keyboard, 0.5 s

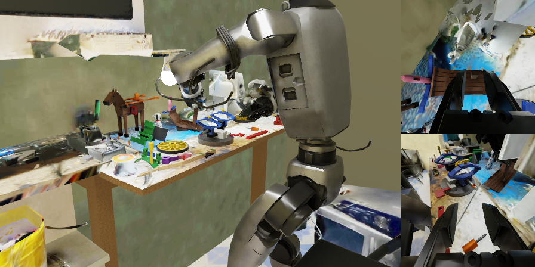R 143 249 1014, -84 31 -46, -48 1 88, 37. L -16 220 1041, 13 69 71, 95 13 -29, 27. Camera 302, 0 29 96, 100 0 0

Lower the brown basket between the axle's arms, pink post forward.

L> f4 w3
